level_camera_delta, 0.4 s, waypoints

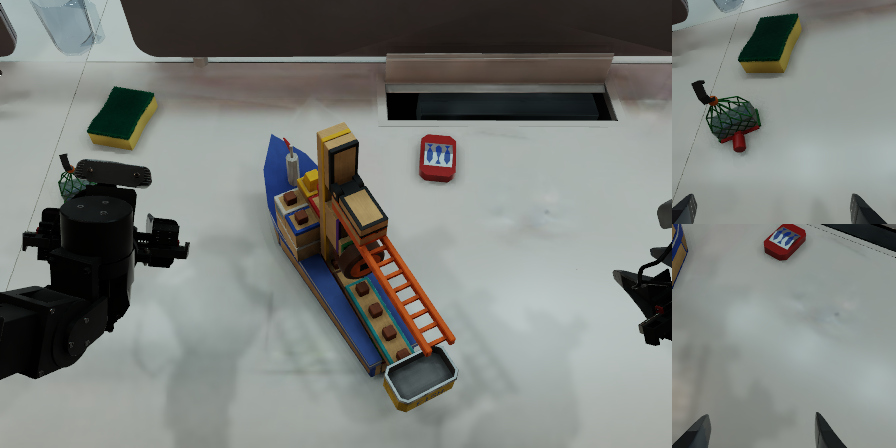R 307 531 317, -38 64 66, 86 -1 50, 51. L -265 608 432, -22 48 85, 95 30 8, 73. Camera 719, 0 82 57, 100 0 0

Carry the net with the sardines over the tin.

R500500500500500500501 L413547581478468461501
